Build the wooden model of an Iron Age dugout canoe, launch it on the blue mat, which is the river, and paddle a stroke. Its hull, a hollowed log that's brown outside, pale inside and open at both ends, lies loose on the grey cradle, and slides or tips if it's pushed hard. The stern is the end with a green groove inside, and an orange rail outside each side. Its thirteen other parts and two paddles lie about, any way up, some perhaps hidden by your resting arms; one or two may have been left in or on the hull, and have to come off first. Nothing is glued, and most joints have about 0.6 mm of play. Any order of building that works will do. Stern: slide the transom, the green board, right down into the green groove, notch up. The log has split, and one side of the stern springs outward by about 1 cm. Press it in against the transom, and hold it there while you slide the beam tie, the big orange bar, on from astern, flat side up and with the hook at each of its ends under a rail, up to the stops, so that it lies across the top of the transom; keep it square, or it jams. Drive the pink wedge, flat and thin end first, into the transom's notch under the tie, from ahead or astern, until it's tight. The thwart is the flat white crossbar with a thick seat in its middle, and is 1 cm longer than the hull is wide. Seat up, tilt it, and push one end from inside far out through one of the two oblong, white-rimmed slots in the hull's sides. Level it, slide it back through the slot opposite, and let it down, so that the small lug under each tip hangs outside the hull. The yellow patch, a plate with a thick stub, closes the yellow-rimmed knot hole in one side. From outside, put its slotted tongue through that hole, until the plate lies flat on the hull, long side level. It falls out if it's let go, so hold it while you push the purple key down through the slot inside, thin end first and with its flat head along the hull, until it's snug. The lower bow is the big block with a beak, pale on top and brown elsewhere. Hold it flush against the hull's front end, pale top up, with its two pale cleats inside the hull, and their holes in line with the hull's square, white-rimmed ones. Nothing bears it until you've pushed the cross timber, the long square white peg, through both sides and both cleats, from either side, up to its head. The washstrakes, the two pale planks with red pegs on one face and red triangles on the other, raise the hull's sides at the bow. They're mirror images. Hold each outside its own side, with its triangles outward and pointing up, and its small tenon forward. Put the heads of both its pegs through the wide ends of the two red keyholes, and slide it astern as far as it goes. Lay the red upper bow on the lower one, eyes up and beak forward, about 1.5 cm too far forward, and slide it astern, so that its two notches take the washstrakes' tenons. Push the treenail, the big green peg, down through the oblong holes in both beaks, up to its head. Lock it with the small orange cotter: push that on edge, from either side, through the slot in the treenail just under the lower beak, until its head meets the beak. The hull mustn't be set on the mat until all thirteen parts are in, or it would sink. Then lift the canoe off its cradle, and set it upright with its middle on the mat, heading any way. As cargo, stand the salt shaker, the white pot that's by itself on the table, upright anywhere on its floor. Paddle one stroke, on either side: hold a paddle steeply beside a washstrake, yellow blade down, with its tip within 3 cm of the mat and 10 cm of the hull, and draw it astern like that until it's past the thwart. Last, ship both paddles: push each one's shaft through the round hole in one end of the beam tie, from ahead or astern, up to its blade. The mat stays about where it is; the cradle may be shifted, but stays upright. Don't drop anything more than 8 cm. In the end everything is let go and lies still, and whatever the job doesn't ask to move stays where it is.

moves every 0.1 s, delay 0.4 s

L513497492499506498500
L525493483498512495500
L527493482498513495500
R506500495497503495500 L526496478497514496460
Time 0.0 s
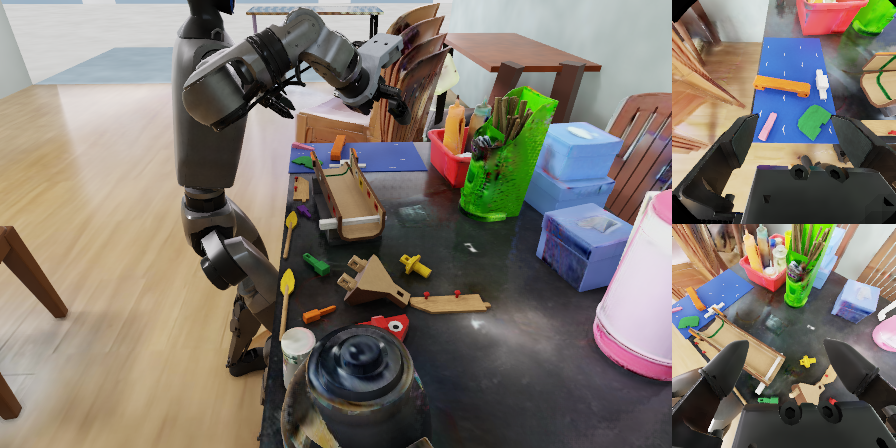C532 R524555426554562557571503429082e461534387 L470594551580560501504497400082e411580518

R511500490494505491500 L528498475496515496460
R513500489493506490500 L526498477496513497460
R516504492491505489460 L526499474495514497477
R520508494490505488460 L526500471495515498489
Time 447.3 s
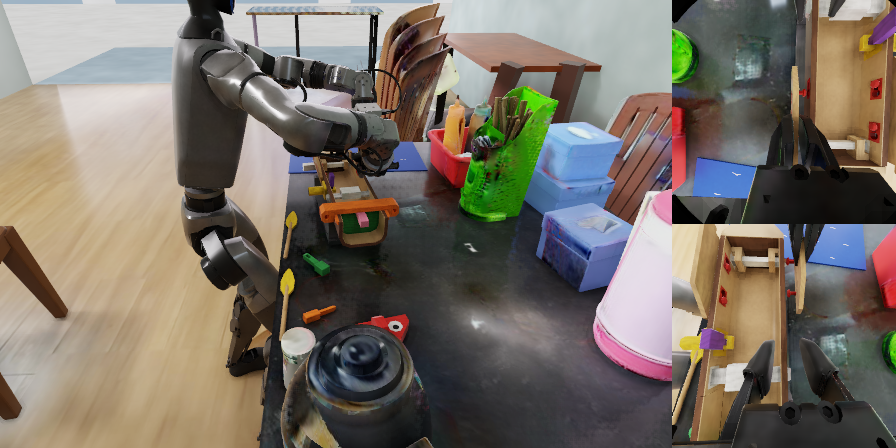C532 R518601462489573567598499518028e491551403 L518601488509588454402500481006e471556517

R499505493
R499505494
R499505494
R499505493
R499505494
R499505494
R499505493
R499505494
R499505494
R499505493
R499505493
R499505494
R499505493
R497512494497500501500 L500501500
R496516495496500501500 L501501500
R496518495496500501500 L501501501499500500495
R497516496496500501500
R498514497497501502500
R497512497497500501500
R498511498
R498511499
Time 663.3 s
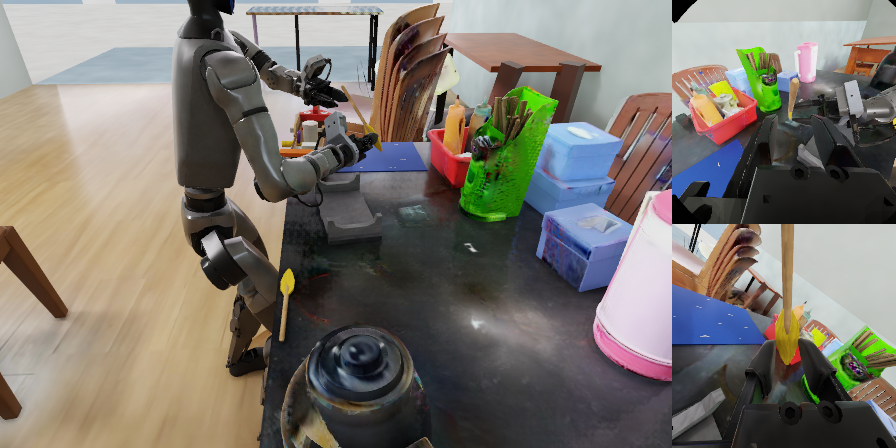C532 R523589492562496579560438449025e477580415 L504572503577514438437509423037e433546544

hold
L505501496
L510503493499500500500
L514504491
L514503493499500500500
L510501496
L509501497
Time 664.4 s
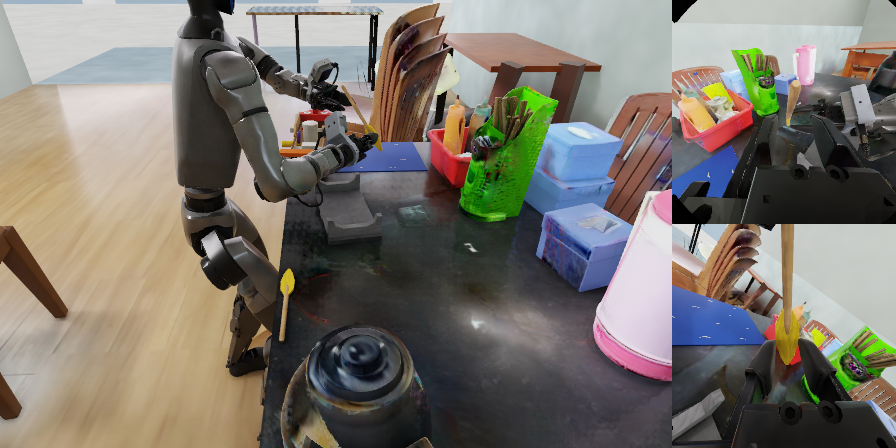C532 R523589492562496579560438449025e477580415 L509574499576512436435507424037e438549543

L507499497
L506499497
L505499498
L504498499
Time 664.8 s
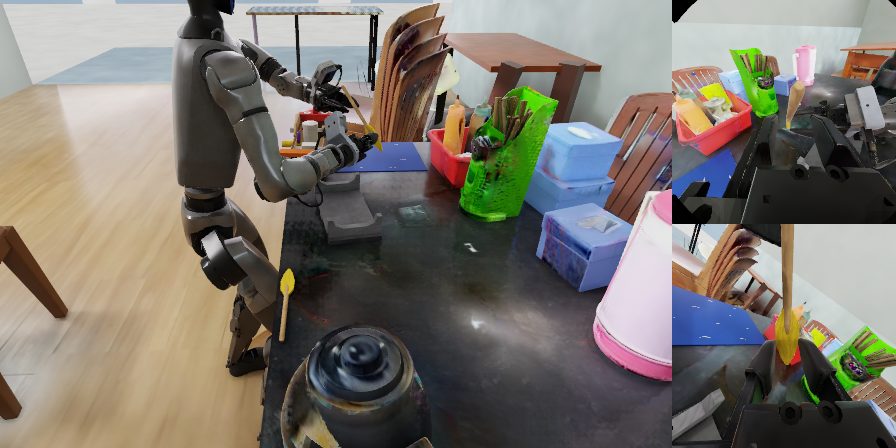C532 R523589492562496579560438449025e477580415 L511574498576511436435507424037e440551543

L504498499
L503498500
L502498500
L502497500
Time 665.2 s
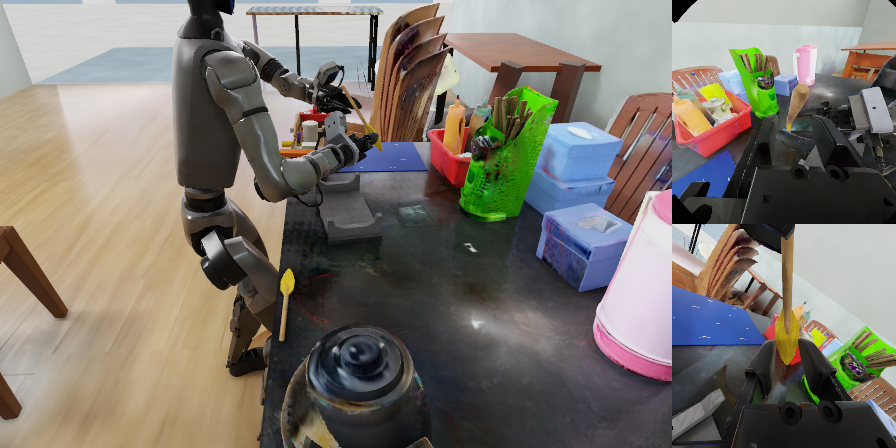C532 R523589492562496579560438449025e477580415 L512575497576511436435507424037e442551542

L502497500500500499464
L501497500500500499464
L501497500500500499478
L500497499500501499494
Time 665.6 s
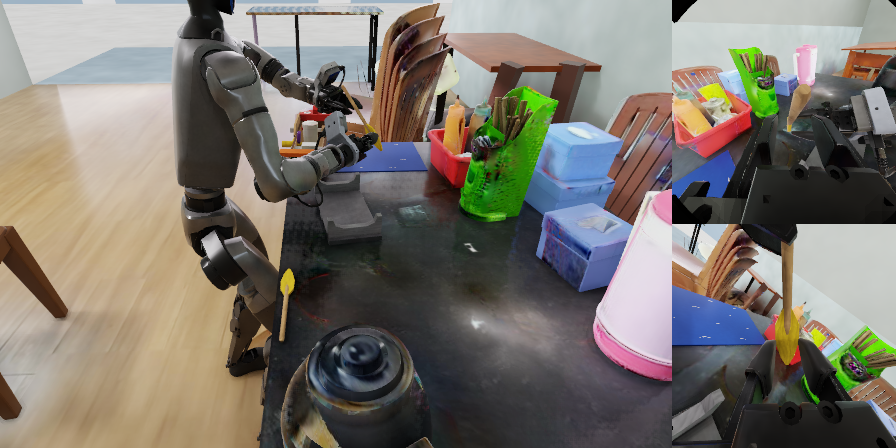C532 R523589492562496579560438449025e477580415 L513575496576511436435507424037e442551542

L500497499500501499494
L500498499500501499494
L500498499
L500497499
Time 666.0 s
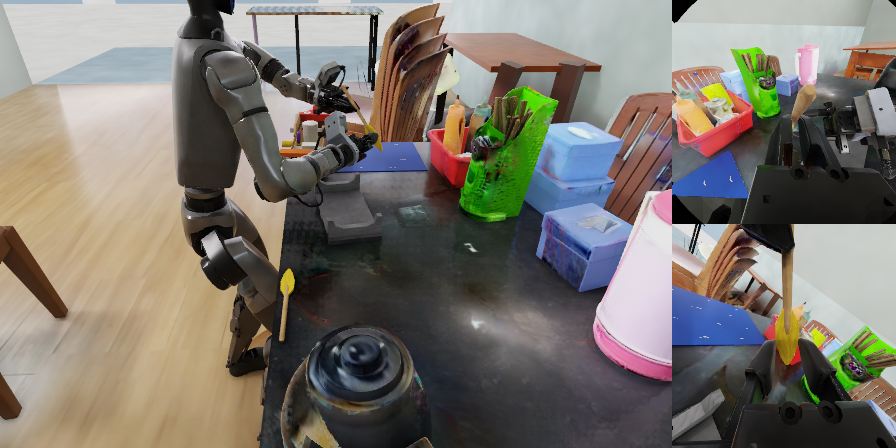C532 R523589492562496579560438449025e477580415 L513575497577511437436507423007e442551542

L500498499
L500498499
L500498499
L500498499
L500498499
L500498499
L500498499
L500498499
L500498499
L500498499
L500498499
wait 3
R499500501500500500514
R499500500500500500510
R500501500500500500508
R499500501 L501502502
L501502502
L501502502
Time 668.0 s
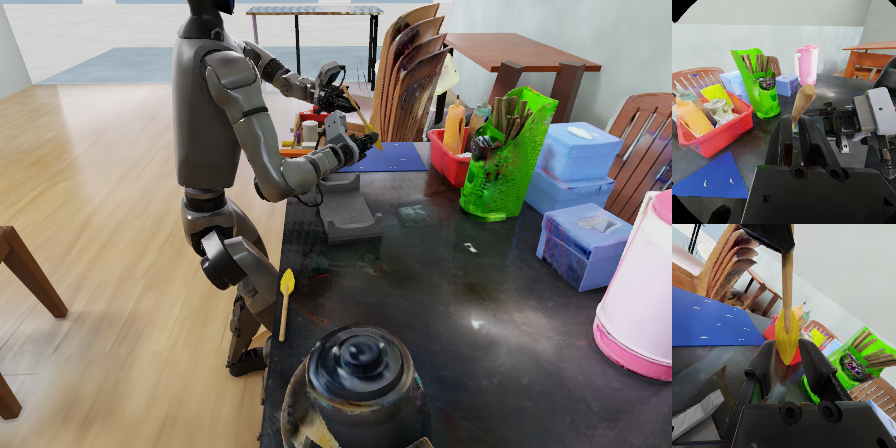C532 R524589492562495578560438449030e477580415 L513574496576510436435508424007e442551542

R493500493 L501502502
R487501485 L501502502
R482500480 L501502502
R481497480 L501502502
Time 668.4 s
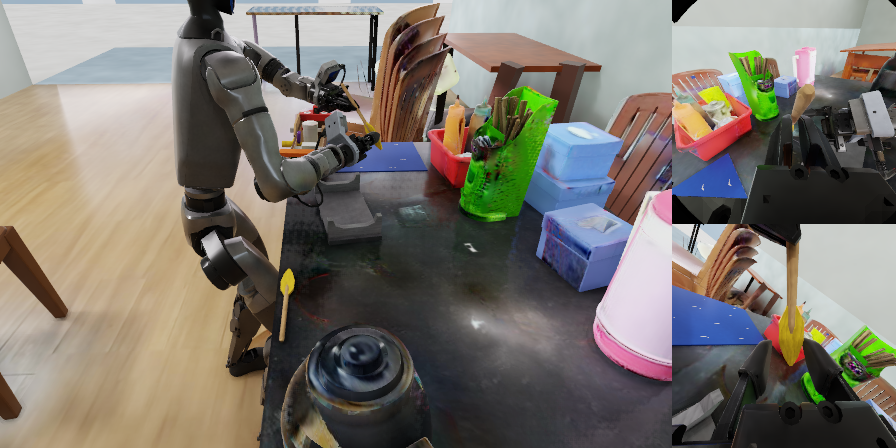C532 R524589491562496578560438449034e477580415 L513574496576510436435508424007e442551542

R486494478503497503500 L500506516501494504494
R491494476505494507500 L500510531502490508494
R494494475506492511500 L499514541503487511494
R495495478506492512500 L499516542502488513494
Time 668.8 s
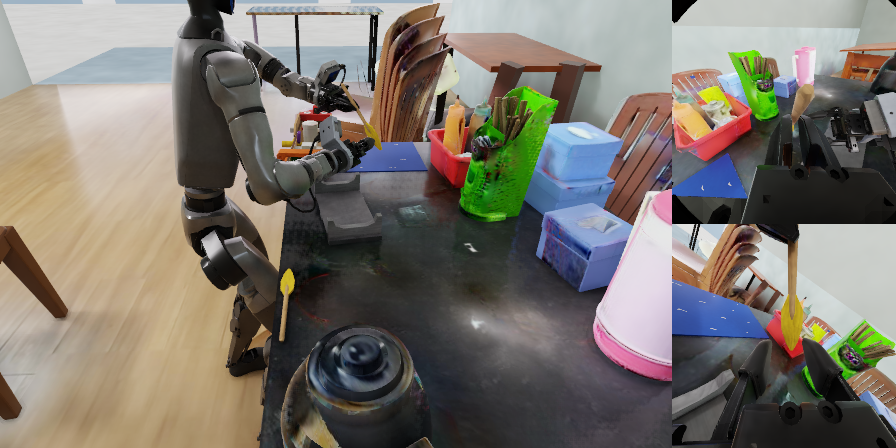C532 R520591486562498578561439449034e474578410 L513574496576510435435508425007e442551542

R496496480506491512500 L499517543502488513494
R497496482506492512500 L499517543502488513494
R497498481504490511513 L500515543502488513494
R497499480502489510513 L501514545501488514494
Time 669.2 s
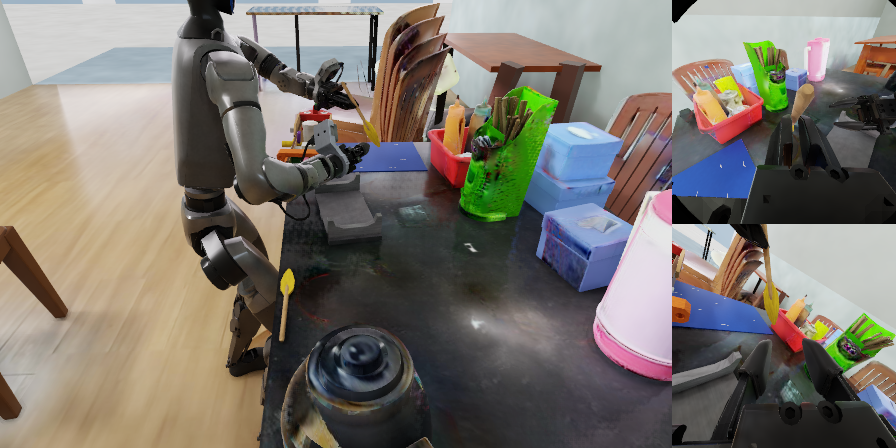C532 R516591477557500582569445452034e472573402 L513575506581517444442507419007e439548543

R498499480501489508508 L501513544501488514494
R496498480502488505500 L499512546501488514494
R494497480502487503500 L498512547502488514494
R493496479502487501500 L497512548502488514494
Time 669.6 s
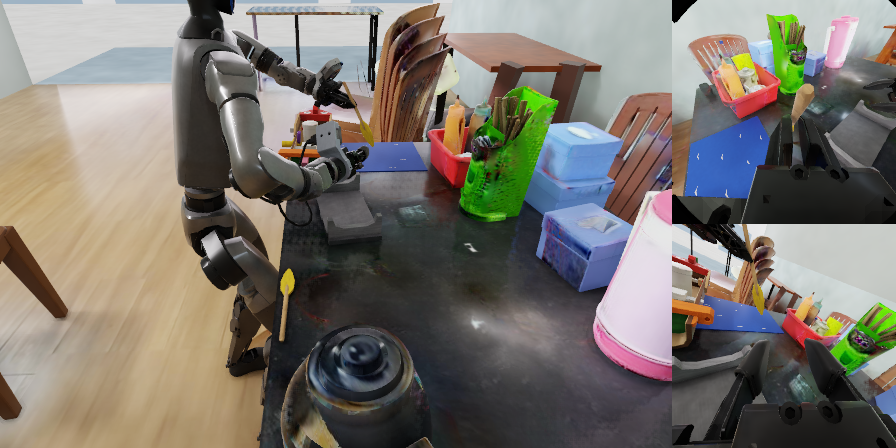C532 R514590471546504589581458459042e472567397 L513579519584529454452501412007e436545544

R492498479503487498500 L494512548502488514494
R491500479504488496500 L491512548503487514494
R491502479504489495500 L489512547503488514494
R495501485503494496500 L487512547503487514494
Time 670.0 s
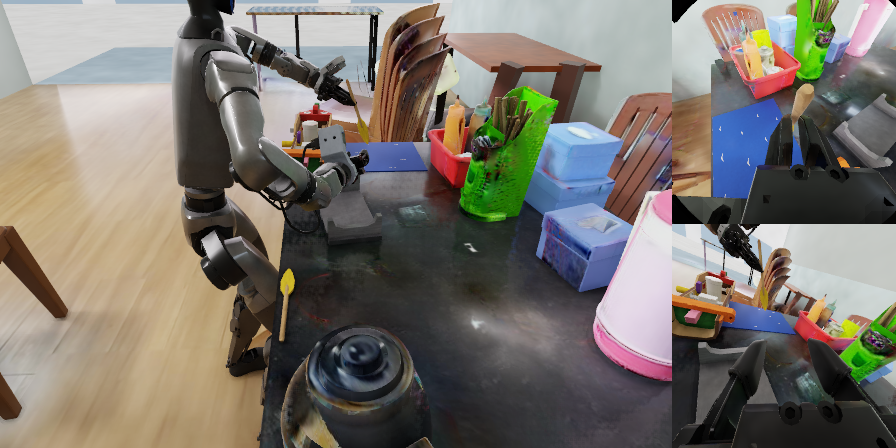C532 R512590465531505595589463473046e473563395 L513582533584542464462497407007e436543544

R499501491 L486513546503487513494e502503500
R501501495 L486513540503488512494e503505500
R501501496 L490508530503491508494
R502501497 L490505525502492507494
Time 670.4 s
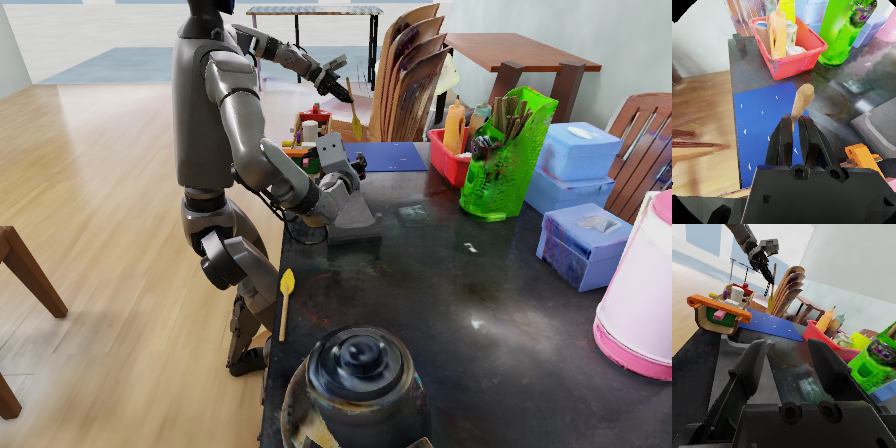C532 R508589460516499599590460485046e474563395 L512584547580555476474496404007e437542544

R502502497 L490507522502493507494
R502502497 L491506521502493506494
R502502497 L491506519502493506494
R502501497 L491506516502494505494
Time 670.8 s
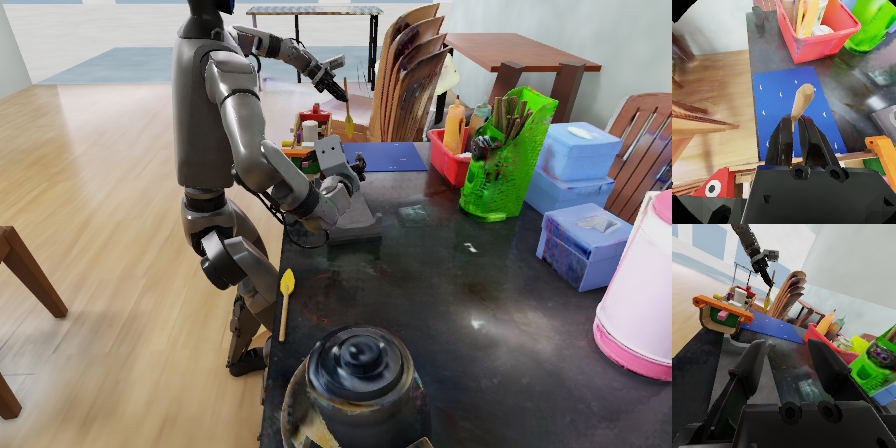C532 R508589459514498599590459486046e474564396 L508587558576564486485496401007e439542544

R502501497 L492506514501495505494
R502501497 L493506513501495505494
R502501497 L493506513501495505494
R502501497 L492505514501495504494
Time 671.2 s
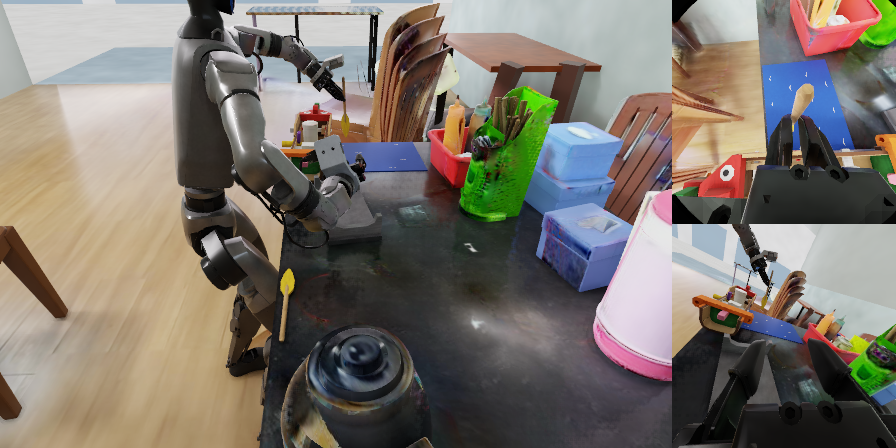C532 R508589459514498599590459486046e474564396 L507588563573568491491497400007e440542544

R501501497 L493505511501496503494
R501502498 L494504508501497503494
L495503506501498502494
L495503505501498502494
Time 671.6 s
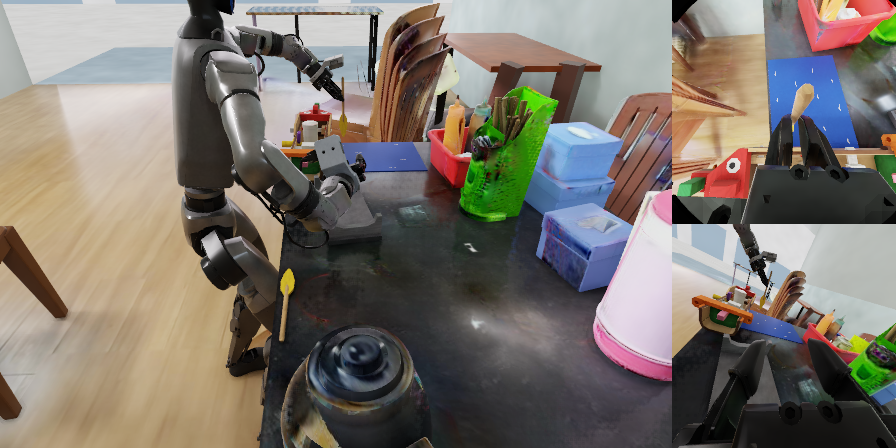C532 R508589459515498599590459486046e474564396 L506589566571570494494497400007e441542544

L496503505
L496503505
L495503506
L495503506
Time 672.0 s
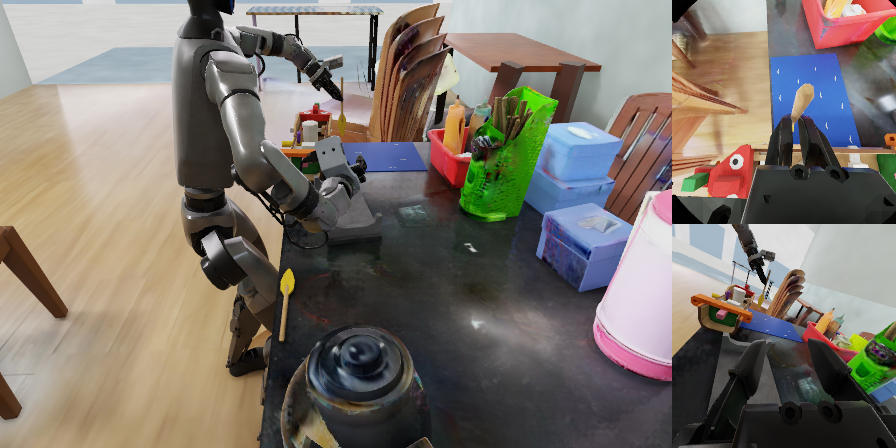C532 R508589458515498599590459485046e474564396 L505589567570571495496497400007e441542543

L496503506
L496503506
L495503506
L495503505
L496503505
L496503505
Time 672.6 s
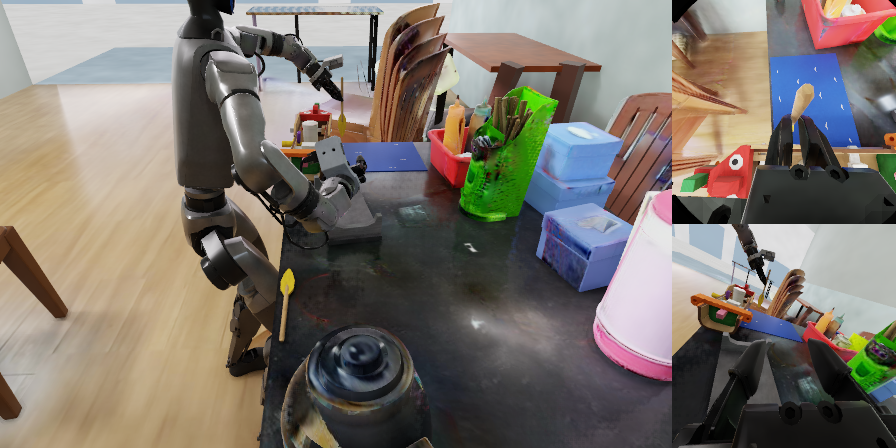C532 R508590458515498599590459485046e474564396 L505589567570571495495497400007e441542543

L495503506
L495503506
L495503506
L495503506
